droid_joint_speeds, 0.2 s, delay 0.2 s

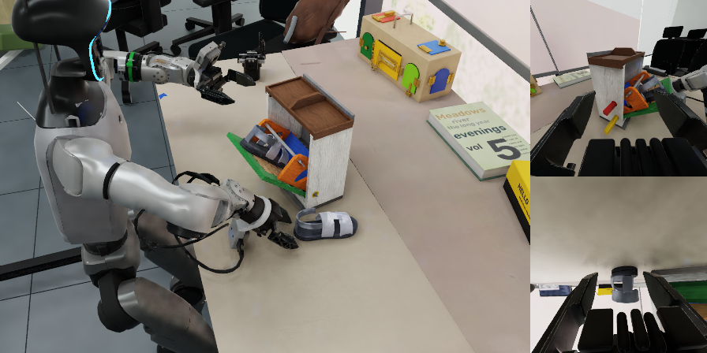R joints -83 -53 113 -12 -58 18 46, 350 -114 20, 69 -2 -72, 4 100 0, 63. L joints 5 69 -1 -15 -67 -5 -31, 301 167 183, 72 -69 1, -69 -72 0, 79. Camera 159 -756 767, 16 73 -67, 98 -21 0

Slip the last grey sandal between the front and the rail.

[0.01, 0.08, -0.05, 0.16, 0.07, -0.06, -0.04, 0.20, 0.00, 0.00, 0.00, 0.00, 0.00, 0.00, 0.00, 0.00]
